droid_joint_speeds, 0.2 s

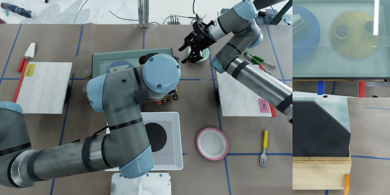R joints 57 -47 54 -19 147 -15, 642 -214 145, -5 58 -81, 100 8 0, 70. L joints -24 -150 -97 -69 -93 -79, 405 -56 232, 23 2 -97, 8 -100 -1, 71. Camera 177 -26 811, 35 -1 -94, -2 -100 0

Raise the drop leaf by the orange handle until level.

[-0.03, 0.03, -0.08, 0.05, -0.03, 0.01, 0.60, 0.00, 0.00, 0.00, 0.01, 0.00, 0.01, 0.66]
